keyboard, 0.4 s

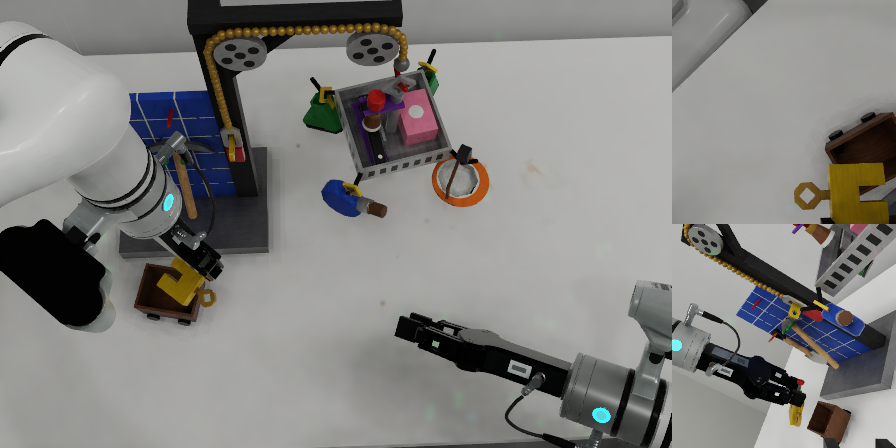R 73 662 183, -89 23 40, 38 86 34, 27. L -138 684 260, 10 99 7, -79 4 61, 34. Camera 794, 0 92 40, 100 0 0

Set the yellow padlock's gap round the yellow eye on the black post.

R> a11 f1 s2 k2 j2 L> d75 r20 s9 k5 q27 l11 x11
